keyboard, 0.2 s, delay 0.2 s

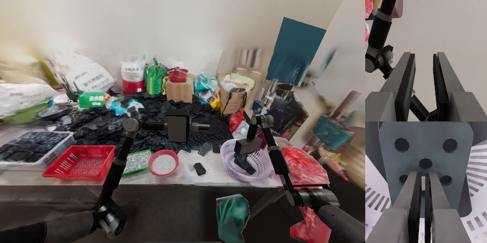R 401 663 453, 4 99 -16, 97 0 26, 2. L 99 321 377, 100 -1 -7, -1 -100 0, 11. Base. Camera 716, 0 61 80, 100 0 0

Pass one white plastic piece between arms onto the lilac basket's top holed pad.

R> f1 x2
